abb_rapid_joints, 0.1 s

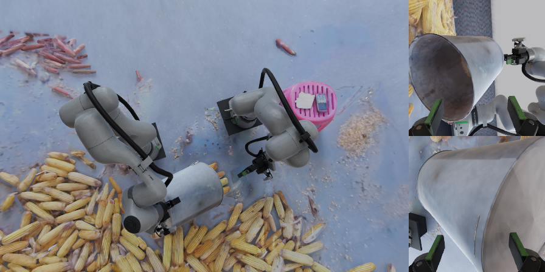R joints 16 -35 -13 -151 13 116 -6, 349 -246 405, -4 32 -95, 13 -94 -32, 86. L joints -2 39 18 -149 -89 71 98, 336 154 220, 22 -97 14, -3 13 99, 86. Camera 307 -56 1672, -18 6 -98, 32 95 0
T_ROB_R: MoveAbsJ [16.2,-34.5,-12.9,-151.1,12.8,115.8,-6.4], vmax, fine, tool0;
T_ROB_R: g_MoveTo 85.6;
T_ROB_L: MoveAbsJ [-2.4,39.2,17.8,-148.6,-89.3,71.0,98.4], vmax, fine, tool0;
T_ROB_L: g_MoveTo 85.6;

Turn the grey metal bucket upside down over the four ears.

T_ROB_R: MoveAbsJ [16.6,-35.7,-10.7,-152.4,12.9,116.7,-3.7], vmax, fine, tool0;
T_ROB_R: g_MoveTo 85.5;
T_ROB_L: MoveAbsJ [-1.2,35.9,22.8,-147.1,-83.4,73.1,94.1], vmax, fine, tool0;
